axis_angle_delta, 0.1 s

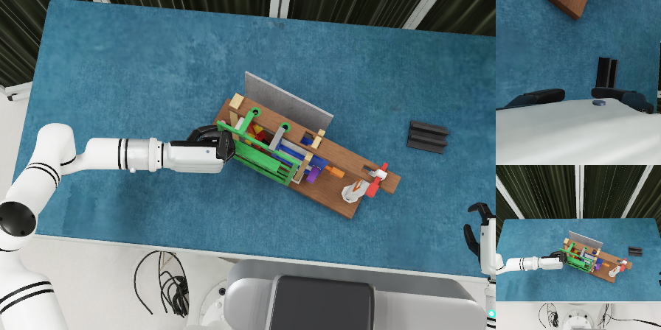R 335 -415 196, 51 30 -81, 84 2 54, 27, tips -9 77 132, -8 127 138, -15 90 84, -33 89 79, -52 94 76. L 461 93 229, 85 -36 -39, -39 -92 0, 9, tips -8 76 132, -5 111 139, 6 84 87, 23 85 82, 42 91 79. Camera 202 15 1118, 21 2 -98, 10 -99 0

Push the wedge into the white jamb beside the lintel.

right position: 0.0 0.0 0.0; gripper: 3.2; thumb: 0.0 0.1 0.0; index: 0.0 -0.1 0.0; middle: 0.0 0.0 0.0; ring: 0.0 0.0 0.0
left position: 0.6 -0.5 -0.1; rotation: -0.45 -0.20 -0.87 0.2; gripper: 0.0; thumb: 0.0 0.0 0.0; index: 0.0 0.0 0.0
